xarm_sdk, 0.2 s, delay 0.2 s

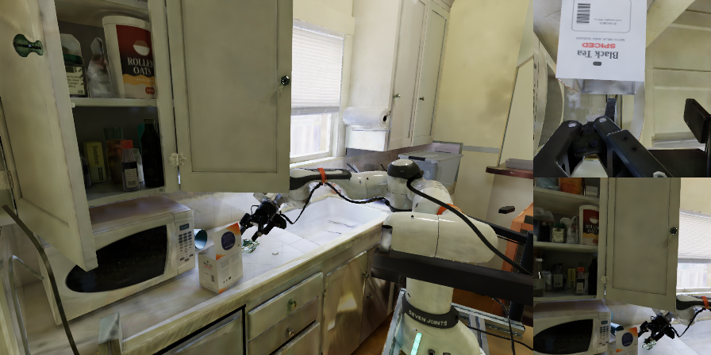R 596 35 165, 5 89 -45, -100 6 0, 65. Camera 1 806 632, 53 -81 -24, -84 -55 0
arm.set_servo_cartesian([596.2, 35.4, 164.9, 179.9, 62.9, -93.7])
arm.set_gripper_position(631)

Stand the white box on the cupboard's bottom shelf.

arm.set_servo_cartesian([599.5, 76.7, 144.6, 179.8, 63.3, -93.6])
arm.set_gripper_position(634)
